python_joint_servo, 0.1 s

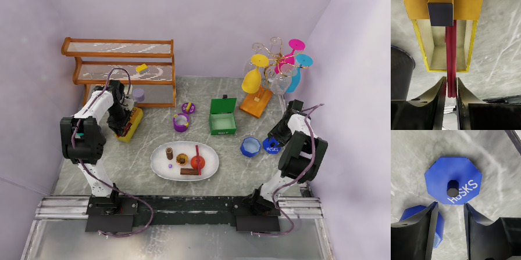R joints -22 98 65 -44 6 23, 298 -427 57, 17 -18 -97, -72 -69 0, 33. L joints -1 107 83 -65 0 17, 317 309 84, 1 -2 -100, -30 -95 1, 11. Camera -156 5 976, 48 -4 -87, 0 -100 5
right.servo_j([-0.382, 1.708, 1.139, -0.761, 0.098, 0.409])
right.gripper.move(0.033)
left.servo_j([-0.020, 1.864, 1.448, -1.141, -0.003, 0.292])
left.gripper.move(0.011)

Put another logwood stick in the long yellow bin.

right.gripper.move(0.034)
left.servo_j([-0.025, 1.879, 1.424, -1.014, 0.023, 0.288])
left.gripper.move(0.000)
